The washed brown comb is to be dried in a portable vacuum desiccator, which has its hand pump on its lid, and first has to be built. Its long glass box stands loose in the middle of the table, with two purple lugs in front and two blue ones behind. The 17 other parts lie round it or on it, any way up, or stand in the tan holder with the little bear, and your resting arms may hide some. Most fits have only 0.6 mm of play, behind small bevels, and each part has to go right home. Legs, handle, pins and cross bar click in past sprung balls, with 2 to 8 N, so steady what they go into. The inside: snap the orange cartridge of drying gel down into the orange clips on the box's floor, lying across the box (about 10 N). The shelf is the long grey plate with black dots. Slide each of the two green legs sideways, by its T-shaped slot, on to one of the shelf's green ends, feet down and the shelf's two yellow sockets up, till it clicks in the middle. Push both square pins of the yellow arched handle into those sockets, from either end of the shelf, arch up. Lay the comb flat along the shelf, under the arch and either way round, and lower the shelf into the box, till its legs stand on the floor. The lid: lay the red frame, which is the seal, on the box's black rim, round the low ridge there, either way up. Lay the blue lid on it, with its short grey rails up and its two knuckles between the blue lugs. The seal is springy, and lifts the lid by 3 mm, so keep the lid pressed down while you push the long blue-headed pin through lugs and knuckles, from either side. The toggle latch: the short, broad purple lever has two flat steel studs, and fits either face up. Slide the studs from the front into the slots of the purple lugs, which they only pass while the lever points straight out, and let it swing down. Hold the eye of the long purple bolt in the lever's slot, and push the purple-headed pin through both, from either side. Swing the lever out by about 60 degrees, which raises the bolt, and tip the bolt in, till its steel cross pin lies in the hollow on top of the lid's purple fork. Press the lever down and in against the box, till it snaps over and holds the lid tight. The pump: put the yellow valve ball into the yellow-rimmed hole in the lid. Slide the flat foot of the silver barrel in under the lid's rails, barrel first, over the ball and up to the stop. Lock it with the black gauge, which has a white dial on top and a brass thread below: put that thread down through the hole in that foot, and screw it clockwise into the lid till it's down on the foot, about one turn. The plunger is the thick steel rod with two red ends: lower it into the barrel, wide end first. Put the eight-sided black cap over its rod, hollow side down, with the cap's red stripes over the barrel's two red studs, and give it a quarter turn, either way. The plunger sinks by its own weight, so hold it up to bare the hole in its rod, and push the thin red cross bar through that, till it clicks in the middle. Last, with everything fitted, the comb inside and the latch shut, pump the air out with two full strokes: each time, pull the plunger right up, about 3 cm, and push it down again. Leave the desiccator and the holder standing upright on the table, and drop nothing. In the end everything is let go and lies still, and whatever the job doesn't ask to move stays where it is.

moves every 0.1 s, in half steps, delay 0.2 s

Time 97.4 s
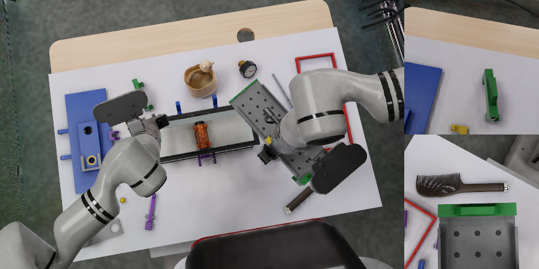C580 R535697276501600500424501435003e582595284 L467720299490589544594493534019e436647227

L481522550503496508500e510480543
L488514541503498506500e504478541
L490512537504500504500
L487518533502498504500
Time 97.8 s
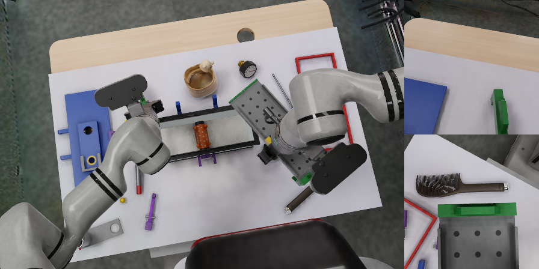C580 R535697276501600500424501435003e582595284 L463724308484588545593498537019e439645234

L491518527
L500510518502500500500
L499512512e502486518
L499514512e502484520
